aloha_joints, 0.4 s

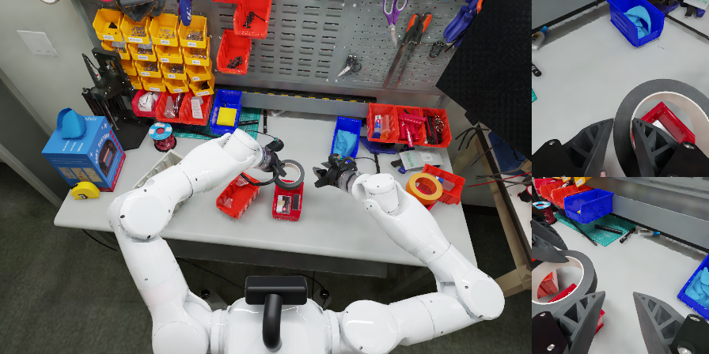R joints -8 -13 22 -119 100 48 -13, 528 -163 200, 71 41 -57, 51 -86 2, 28. L joints -43 -68 42 -86 -126 37 -7, 557 -31 165, 43 -42 -80, -72 -69 -2, 17. Camera -100 27 1089, 55 -1 -84, 0 -100 1
[-0.752, -1.180, 0.736, -1.502, -2.203, 0.641, -0.116, 0.23, -0.145, -0.230, 0.386, -2.069, 1.738, 0.837, -0.223, 0.36]

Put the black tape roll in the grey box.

[-0.837, -1.001, 0.801, -1.678, -2.257, 0.604, 0.007, 0.00, -0.152, -0.095, 0.387, -2.041, 1.689, 0.850, -0.104, 0.37]
